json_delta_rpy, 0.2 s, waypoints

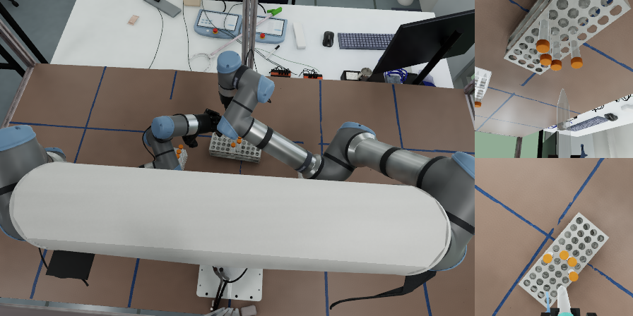R 521 43 333, 0 0 -100, -83 -56 1, 36. L 514 55 292, 47 -69 -55, 83 56 -1, 15. Camera -151 -27 1394, 42 3 -91, 7 -100 0

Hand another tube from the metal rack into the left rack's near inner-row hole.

{"right": {"position": {"x": 0.1, "y": 0.3, "z": 0.2}, "rotation": {"roll": 0.0, "pitch": 0.0, "yaw": 0.1}}, "left": {"position": {"x": -11.9, "y": 12.4, "z": -17.0}, "rotation": {"roll": 0.0, "pitch": 0.4, "yaw": 1.9}, "grip": 0.00}}
